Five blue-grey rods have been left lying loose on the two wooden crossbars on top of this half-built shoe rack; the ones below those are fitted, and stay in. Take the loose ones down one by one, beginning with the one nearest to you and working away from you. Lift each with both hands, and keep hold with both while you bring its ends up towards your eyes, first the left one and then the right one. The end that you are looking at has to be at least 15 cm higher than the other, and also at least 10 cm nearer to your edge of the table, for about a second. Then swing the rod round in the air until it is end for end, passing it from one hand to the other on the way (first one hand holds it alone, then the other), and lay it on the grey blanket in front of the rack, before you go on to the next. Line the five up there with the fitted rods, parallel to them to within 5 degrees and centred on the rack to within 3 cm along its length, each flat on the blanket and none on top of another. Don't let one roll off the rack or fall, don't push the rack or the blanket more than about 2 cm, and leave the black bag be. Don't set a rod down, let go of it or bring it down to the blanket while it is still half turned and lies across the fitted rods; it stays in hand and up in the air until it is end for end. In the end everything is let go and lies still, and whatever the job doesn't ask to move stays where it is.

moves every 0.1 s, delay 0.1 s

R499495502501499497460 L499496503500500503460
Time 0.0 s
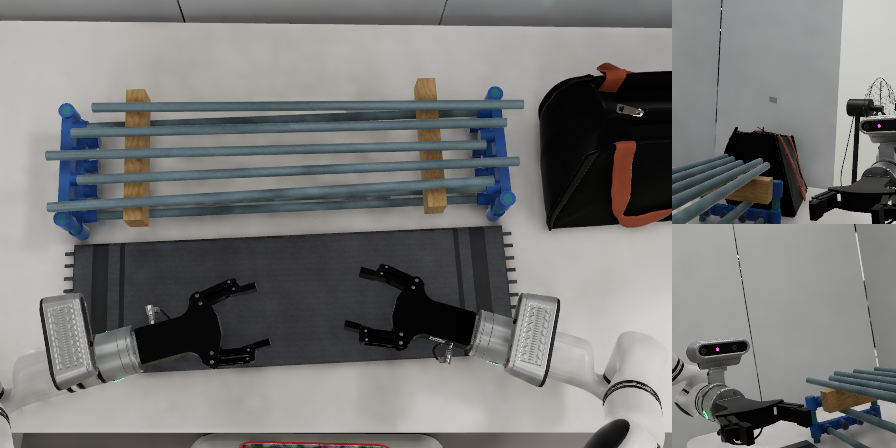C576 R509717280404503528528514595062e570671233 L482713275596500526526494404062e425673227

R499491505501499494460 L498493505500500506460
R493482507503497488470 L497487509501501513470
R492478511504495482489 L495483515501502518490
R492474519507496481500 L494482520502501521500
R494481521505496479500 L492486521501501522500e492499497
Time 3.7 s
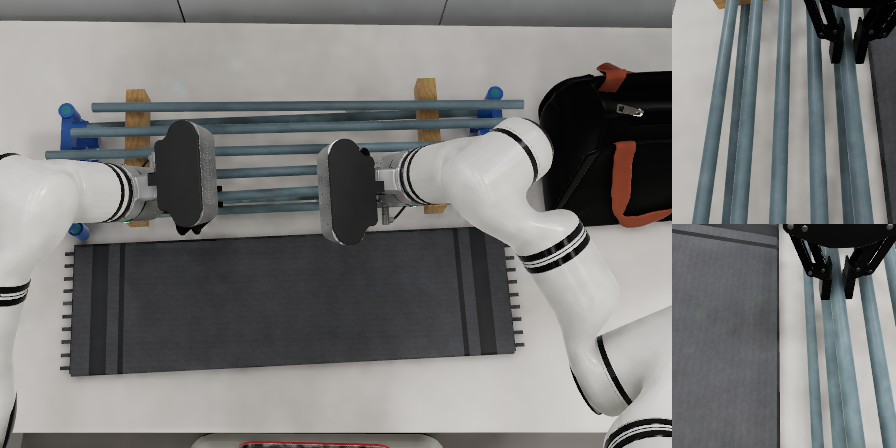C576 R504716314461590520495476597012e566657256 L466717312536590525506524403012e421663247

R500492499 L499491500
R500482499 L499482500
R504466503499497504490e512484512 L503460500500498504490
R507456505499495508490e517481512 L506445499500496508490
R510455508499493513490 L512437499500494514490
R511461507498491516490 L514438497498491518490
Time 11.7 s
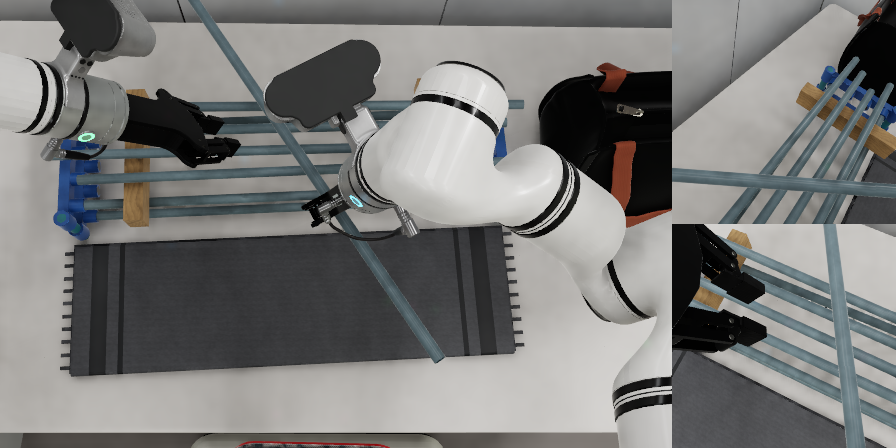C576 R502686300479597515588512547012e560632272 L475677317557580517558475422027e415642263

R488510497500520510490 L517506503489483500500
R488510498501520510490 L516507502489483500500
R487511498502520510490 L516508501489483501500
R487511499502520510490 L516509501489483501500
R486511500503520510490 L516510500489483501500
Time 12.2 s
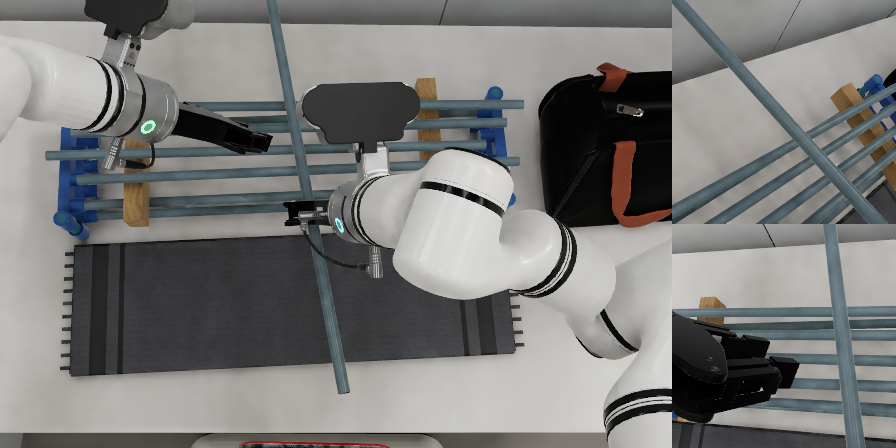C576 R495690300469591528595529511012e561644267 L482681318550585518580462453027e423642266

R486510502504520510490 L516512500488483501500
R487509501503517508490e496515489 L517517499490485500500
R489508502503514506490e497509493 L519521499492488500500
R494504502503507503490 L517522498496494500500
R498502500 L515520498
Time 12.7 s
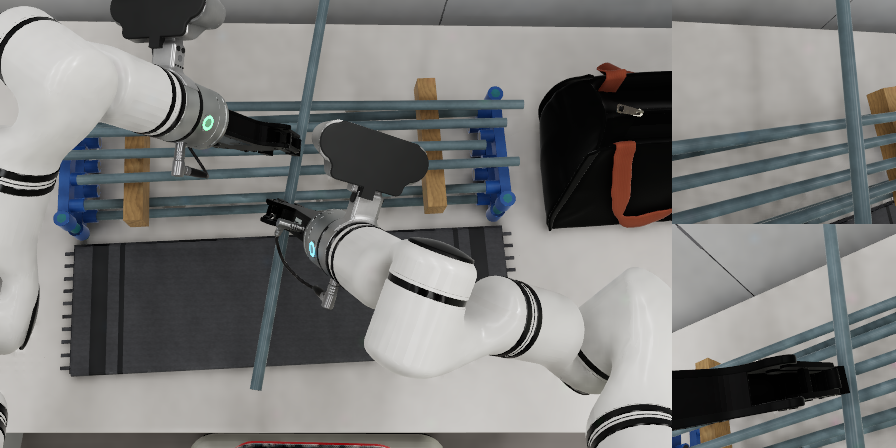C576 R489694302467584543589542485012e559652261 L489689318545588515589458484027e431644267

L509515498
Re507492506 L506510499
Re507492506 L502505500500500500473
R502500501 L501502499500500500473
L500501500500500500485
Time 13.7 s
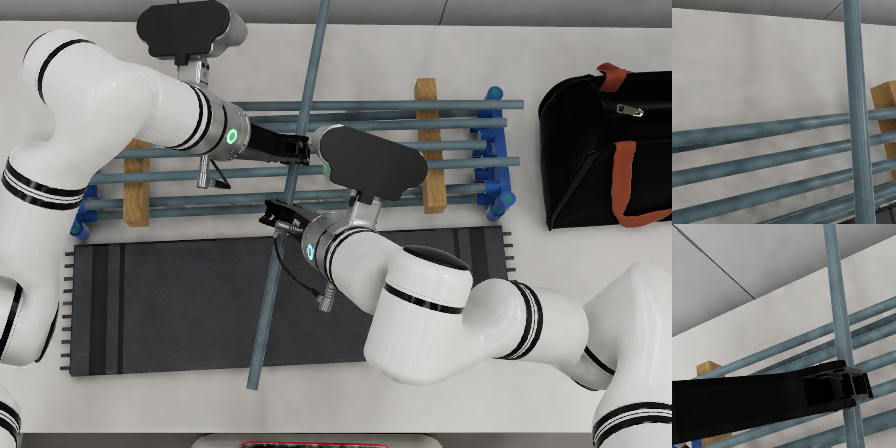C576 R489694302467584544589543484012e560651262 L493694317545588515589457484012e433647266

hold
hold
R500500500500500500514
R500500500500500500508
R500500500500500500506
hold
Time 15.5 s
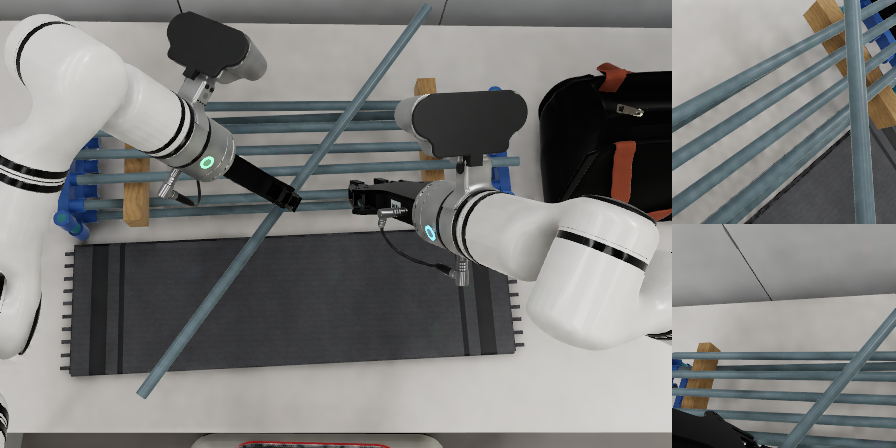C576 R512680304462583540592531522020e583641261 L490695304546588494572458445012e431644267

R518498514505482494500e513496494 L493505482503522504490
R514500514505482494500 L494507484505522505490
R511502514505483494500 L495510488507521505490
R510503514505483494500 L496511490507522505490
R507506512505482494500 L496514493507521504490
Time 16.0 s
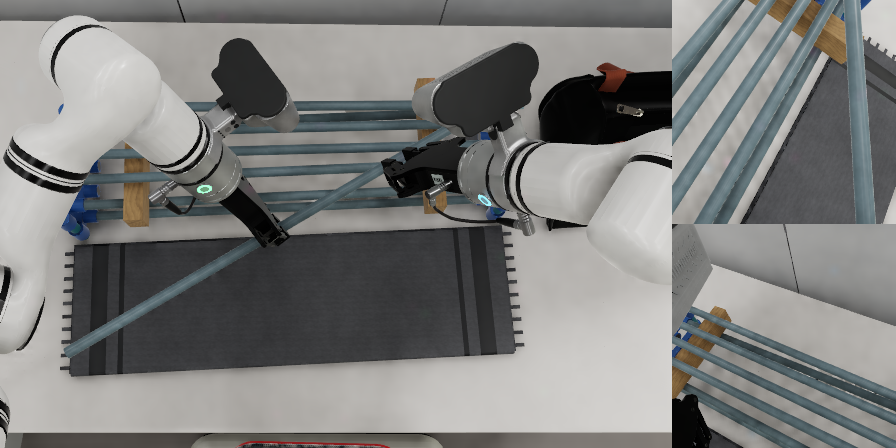C576 R520680311459584535581516556020e590638258 L487699296535593485546469417012e432643268

R505507512505482495500 L496516495508521504490
R503509510505482495500 L497520497509521503490
R503511510506483494500 L497521499509521502490
R501514508506481493500 L498524501509516502490
R500516508506480493500 L498527502509511502490
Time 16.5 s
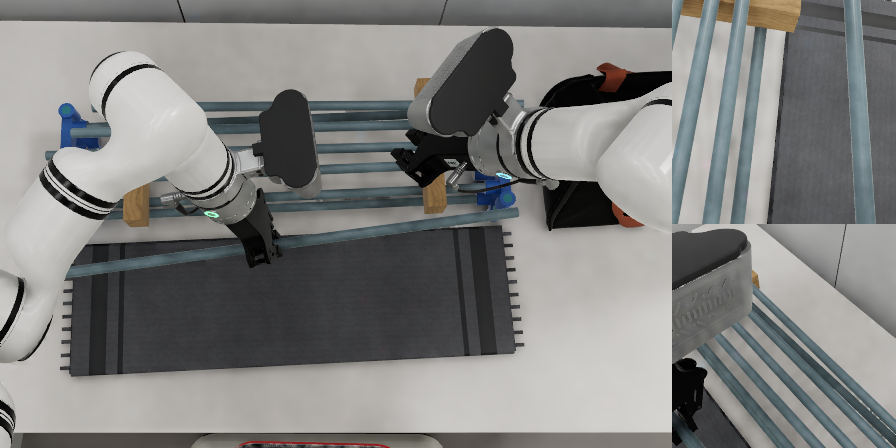C576 R523685317458586530558500582020e590637259 L485709294524596489511486402012e432646266

R499518506505480494500 L499530502510505501490
R499520504505480494500 L499531503510501500490
R499522502506479493500e491508502 L499532503509500500490
R498523501506479493500e491509501 L498532504509499500490
R498524500505481494500 L499532504507499500490
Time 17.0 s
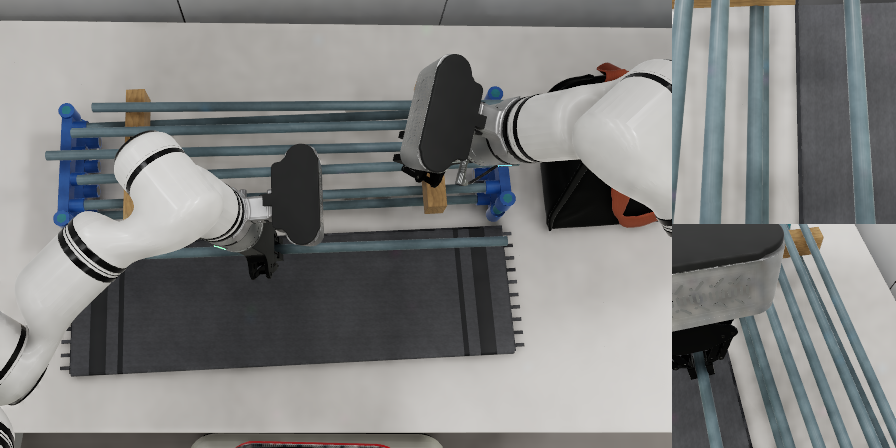C576 R523693320460588524524485596020e587637260 L485722296522597504504503400012e429655259

R499523501505482495500 L499533504504500500490
R500521501504488496500 L499532503e499506493
R499519500502494498500 L499531502e500504496
R500516499500497499500 L500522501
R501514499 L500516499
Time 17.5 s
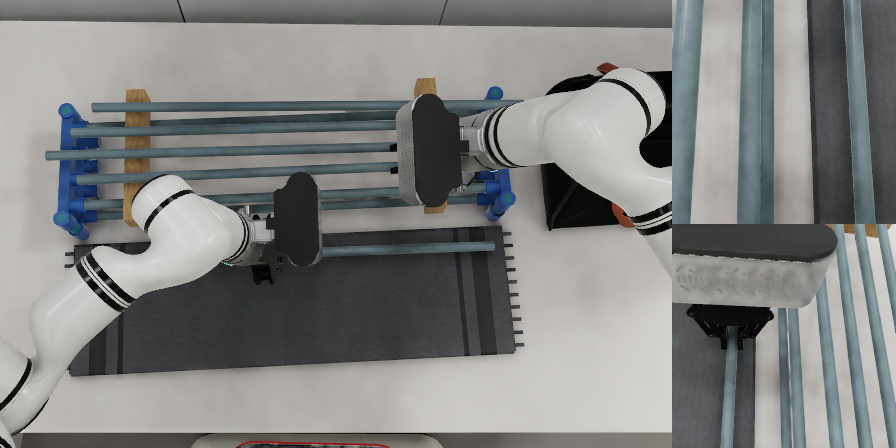C576 R522705320461590521496476597020e585641260 L485740299522597511504510401012e428660253

R500507500 L501508499
R500503499 L499503499
hold
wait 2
L499501500500500500514
L499501500500500500509
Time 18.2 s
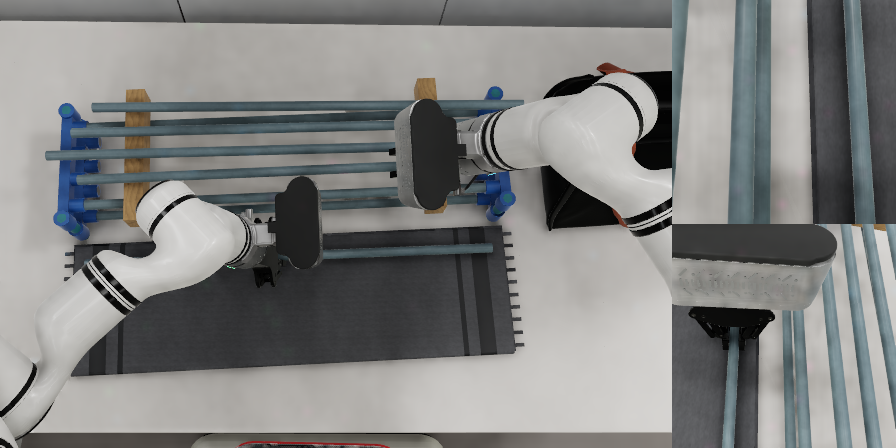C576 R522707320462590520496477597020e584642260 L485742298522597511504510401012e429661253

L499500500500500500507
hold
hold
hold
R498501500 L499489499
R497501500 L499479499
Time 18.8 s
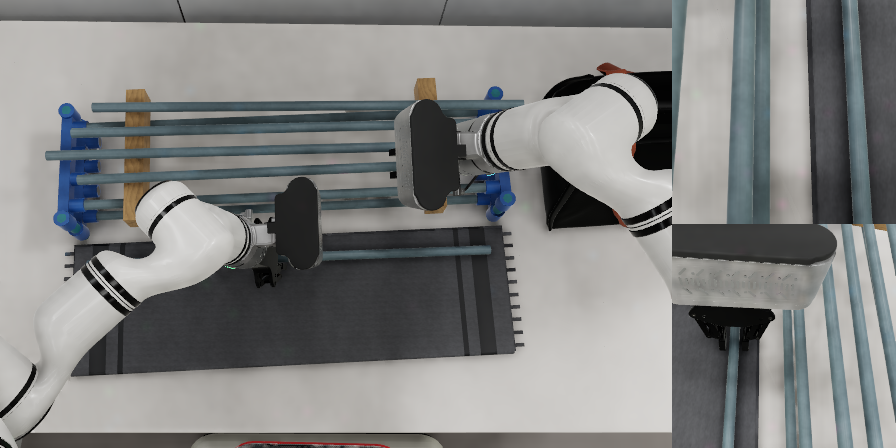C576 R522707320462590520496477597020e584642260 L485742298523597511504510401021e428661253

R492501500 L497457501502500498500
R488501500 L495439502505500497500
R484502500 L486436513507501495500
R483502500 L479440523507502494500
R483502499 L474461537507501494500
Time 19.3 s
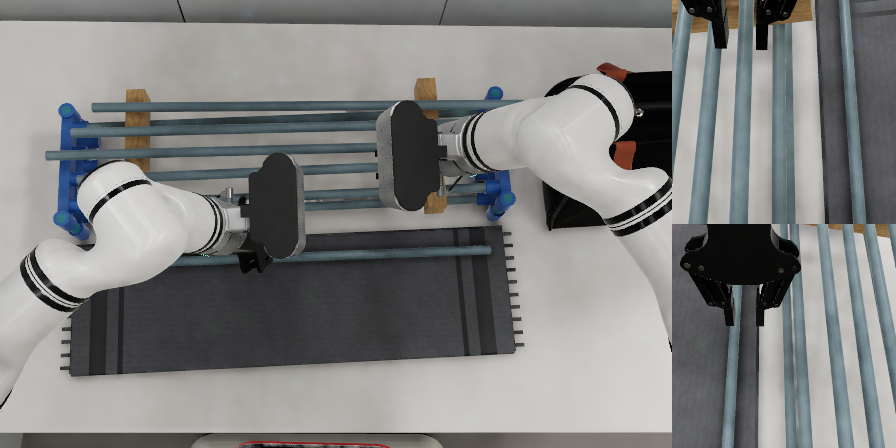C576 R518708320462590520496477597020e581642261 L484719300529595516504515401021e421657255

R484502499 L476481546507501495500
R490501500 L483495536504499497500
R494500500 L492499523502500498500
R498500500 L499500509
L500499503
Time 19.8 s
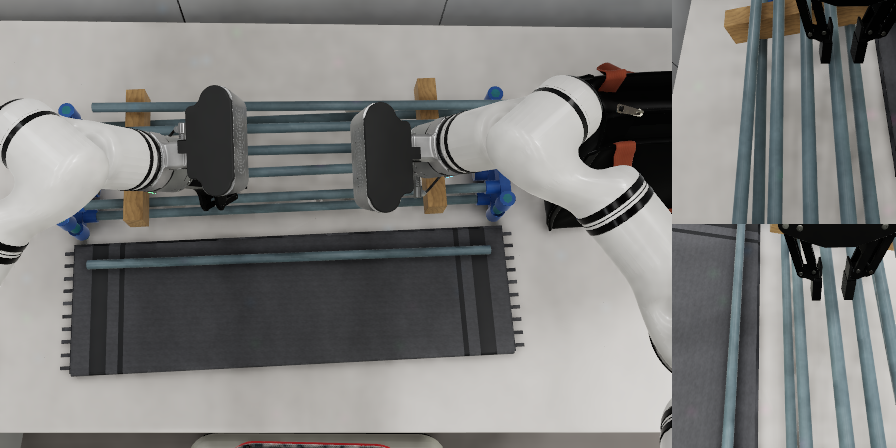C576 R512709320462590520496477597020e578643263 L474709318536590523504524403021e415650257

L502498500
L502498501
L502499501
hold
hold
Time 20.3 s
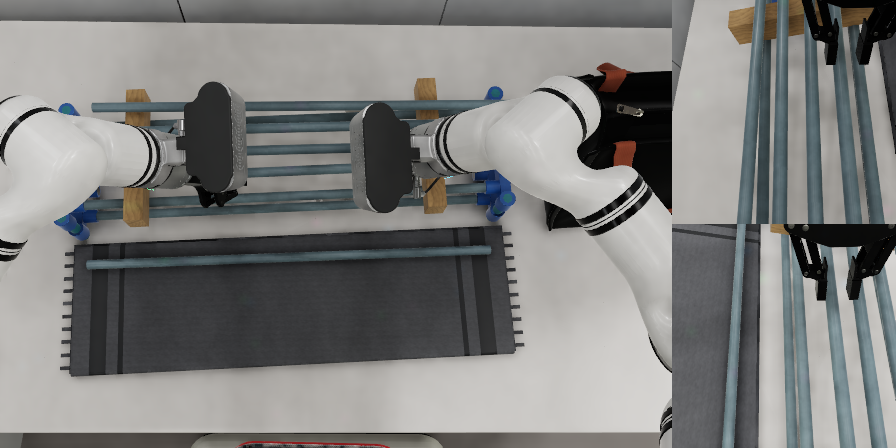C576 R512709320462590520496477597020e577643263 L474709318536590524504524403021e415650258

hold
R500505501 L500504501
R500510502 L500509502
R501514502 L500514502
R500515503 L499516503
R500513502 L499514502
R500510501 L499511501
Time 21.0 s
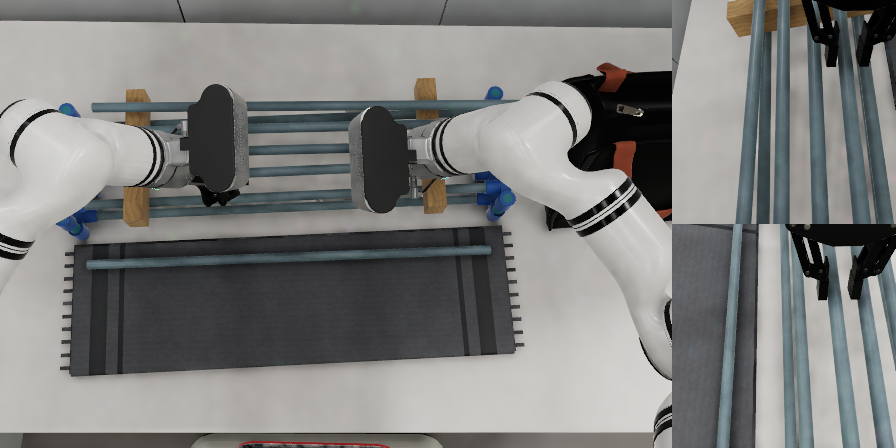C576 R512713321462590520496477597020e576644262 L474713320537590524504524403021e416651257

R500507501 L499508501
R500505501 L499506500
R500502500500500500480 L500503500500500500480
R500501500500500500480 L500502499500500500480
R500501500500500500488 L499502499500499500489
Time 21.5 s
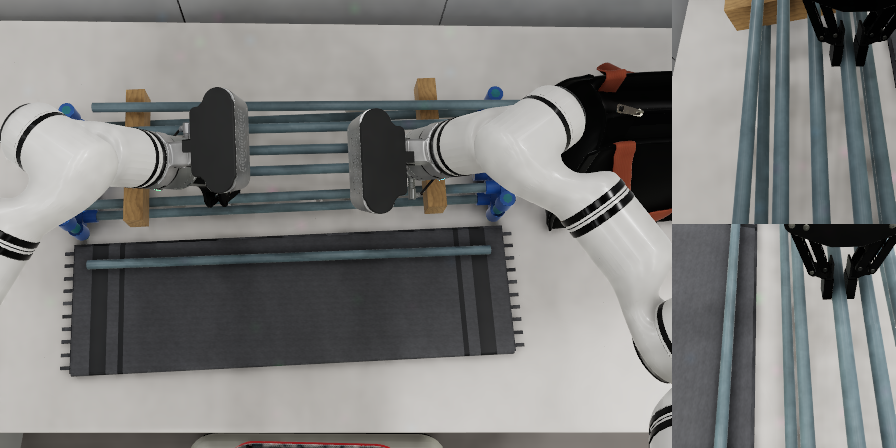C576 R512716322462590520496477597012e575646262 L474716320537590524504524403012e416652257

R500500499500500500488 L499502499500499500489
R501500499500500500488 L499501500500500500489
R501491499 L500492499
R500481499 L499482499
R499465499500497504490 L498460496500498505490
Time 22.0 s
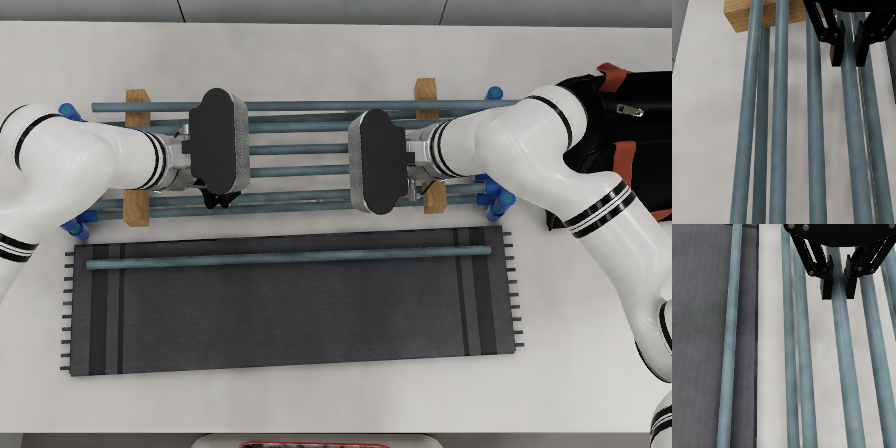C576 R512716321462590520496477597012e576645262 L475716320537590523505523403012e416652256

R498455497500495509490 L498444491500495509490
R497455496499492514490 L498437487500493514490
R495461493497490517490 L498438482498491517490
R495470493496491517490 L500447484498492517490e537457531
R495478495496492515490 L501457486499493516490e538459523
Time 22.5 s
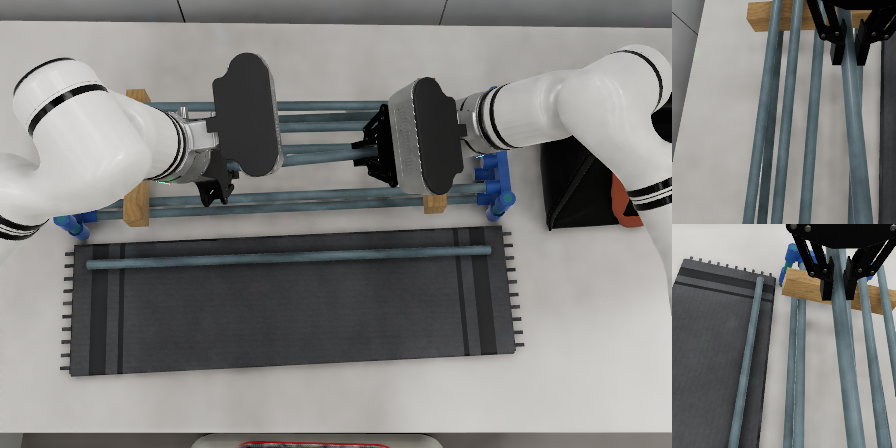C576 R510695319442580512487477596012e581640262 L474688312515596524514522403012e423636269

R497487496497494509490 L502472490499495511490
R498490498498497505490 L501480495499498506490
R499495499 L500490498
R501498500 L500495500e498490501
Le496493501
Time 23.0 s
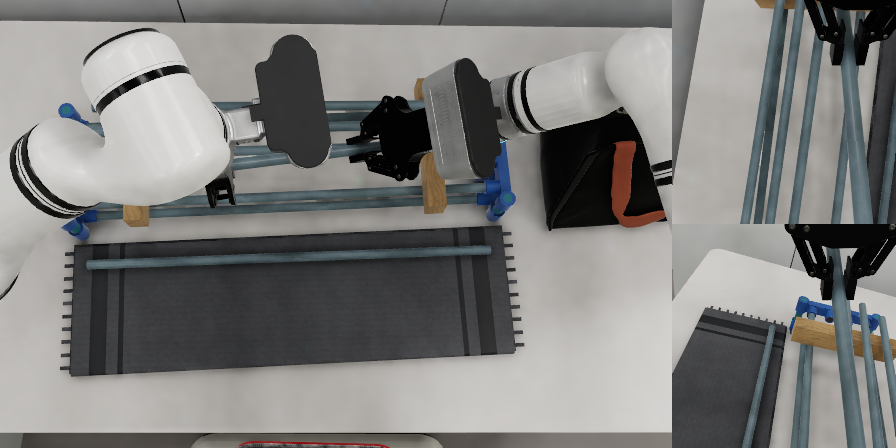C576 R508689318431572505483478596012e581639263 L474677309500597522517522404012e434624275

L500498501
hold
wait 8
R501499499501502498490 L499502501501502498490
R502497498501504495490 L499503502502504496490
R504494496502508490490 L497508504502507490490
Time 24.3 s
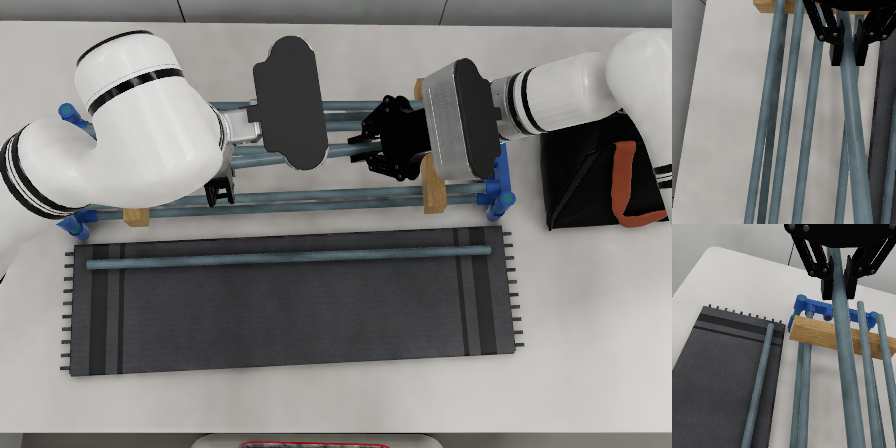C576 R508689317432573505484478596012e581639263 L474677309501597523516523404012e432623275

R505491494504511485490 L497511507503510485490e454516483
R504489493504511483490 L496513508502511482490e453520477
R502488493504511483490 L496512509501512482490
R501487492503511482490 L498514508500511482490
R500487491502512482490 L500514507499511481490
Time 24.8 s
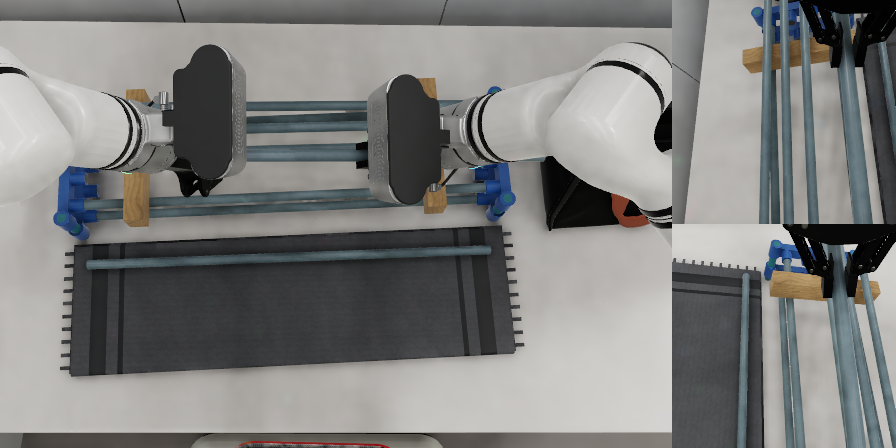C576 R511684314459589520500478597012e582631266 L474682313533591523499525403012e413633266

R498486491500511482490 L501514507498511481490
R497487490499511482490 L502515506496511482490
R496488490499510484490 L503513505496510484490
R495490491498508486490 L503512504496508487490
R496493494498505490490 L502509503497505491490
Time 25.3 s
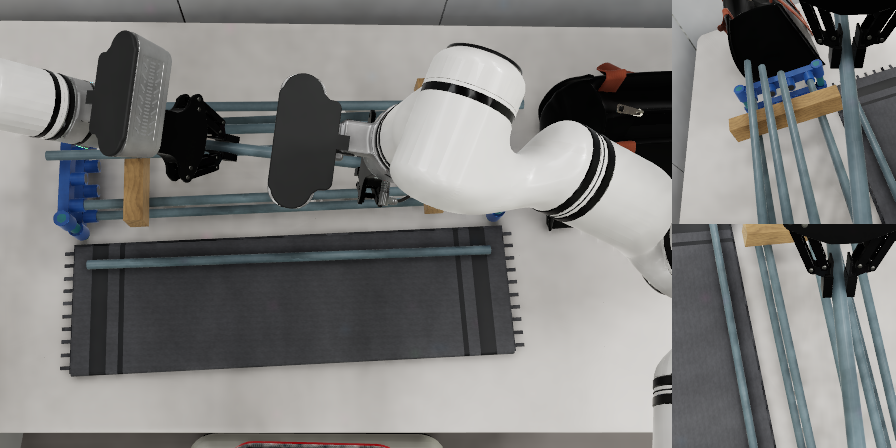C576 R511678310492597524515477596012e564618274 L475687317564576510485524404012e409640261

R496496495499503494490 L501507501497503495490
R497498496 L500505500498502498490
R498500497 L499504499
R498500497 L499503499
R498501497 L499503499
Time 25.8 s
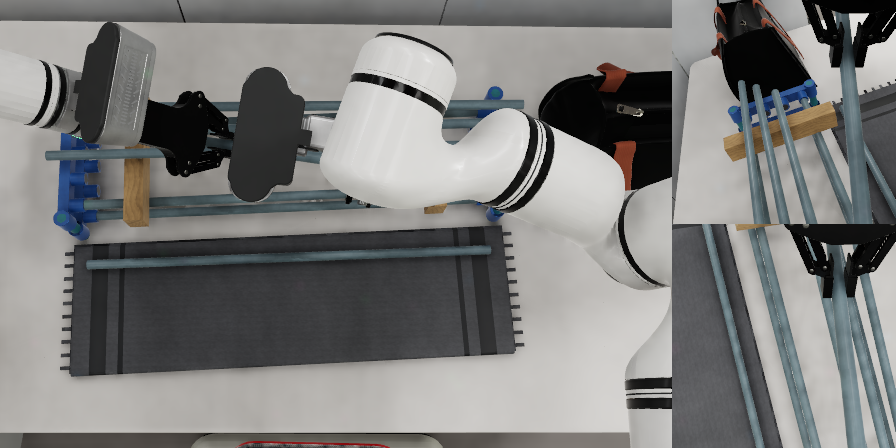C576 R510677309501597523518477596012e556614275 L476688318570571505482523404012e412640263

R499501497 L499503499
R499500498 L499503499
R499500498 L499503500
R498500499 L499503500
L499502500
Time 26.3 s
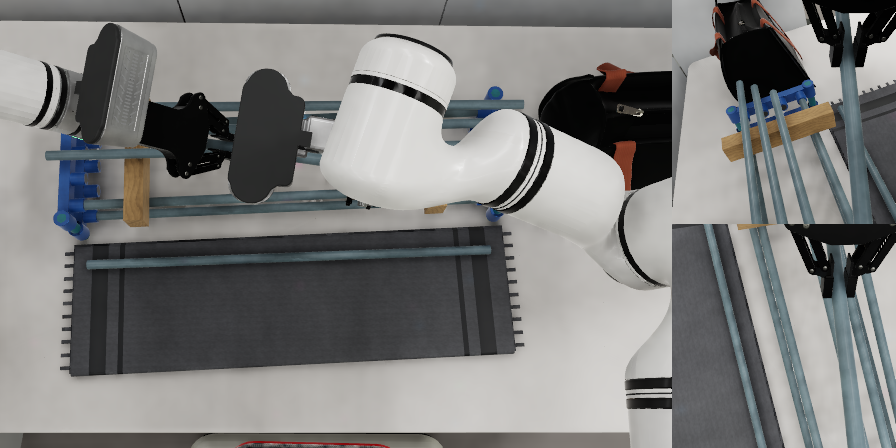C576 R510677309501597523518477596012e556614275 L476689318570572504482523404012e412640263

L499501501
hold
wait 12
L500500500500500500514
L500500500500500500511
L500500500500500500509
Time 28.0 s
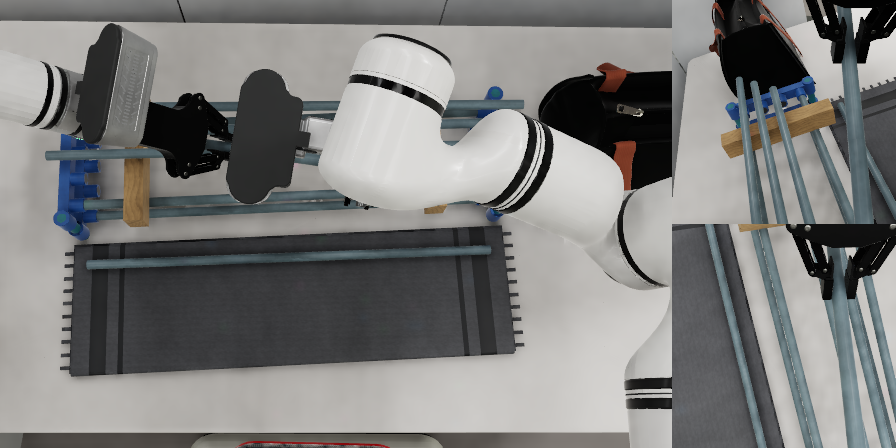C576 R510677308501597523518478596012e556614275 L476689318569572504482522404013e412640263

L503497497
L503497497
L501499498
L497492498500500500506
L493484496500500500506
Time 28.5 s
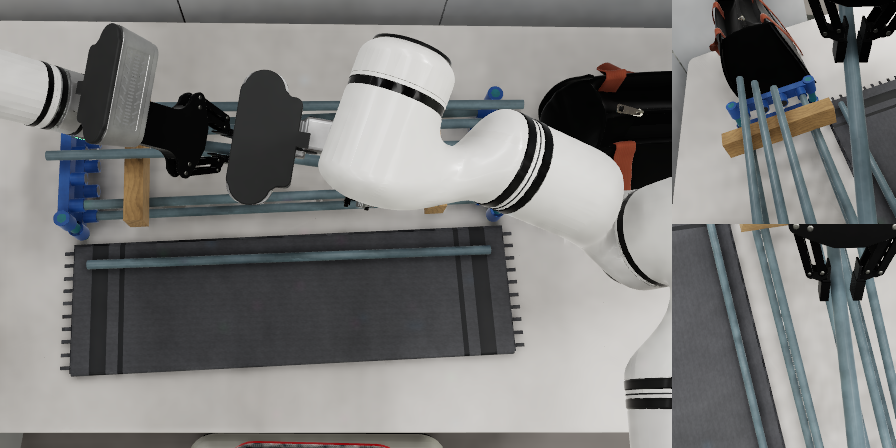C576 R509677308501597522518478596012e556614275 L475689318569572504482522404023e411639263

R500502498499505501490 L488473496496493500500
R500504496497510503490 L483469494491486500500
R499506493495515505490 L487476496491484501500
R498508491494520506490 L491486497490483501500
R495509490494521507490 L496492499490484501500
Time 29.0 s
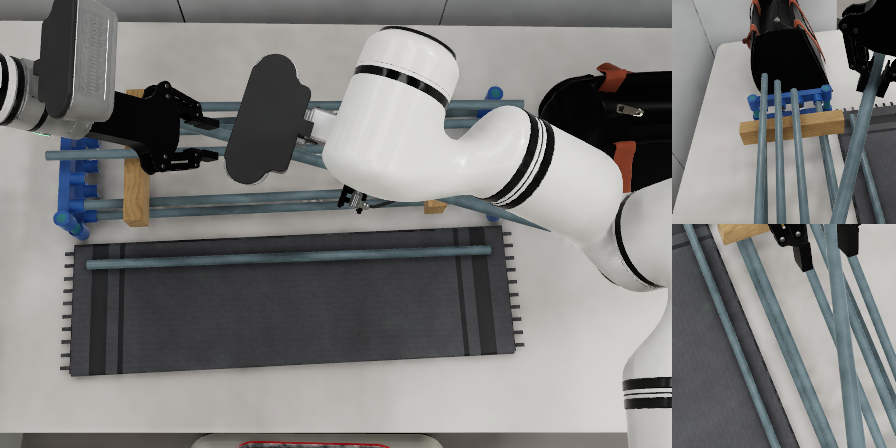C576 R509678307499598518536483592012e556615275 L470677316568573509502510400027e406636261

R495509491494520508490 L497495500490483501500
R494509491494520509490 L501498501489483501500
R493509492495520509490 L503500502490483501500
R491509492496520509490 L507501503490483501500
R491509493497520509490 L510501502490483501500
